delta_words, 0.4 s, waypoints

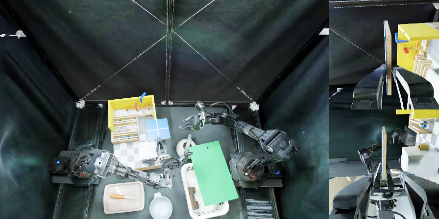R 91 970 389, -99 1 -15, 1 100 -1, 39. L -25 964 313, -15 5 99, 0 100 -5, 8. Camera 1244, 0 90 44, 100 0 0

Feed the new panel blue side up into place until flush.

R left 4 up 4 tipaway 1 tipleft 1 L right 18 down 1 away 9 cw 1 close 8
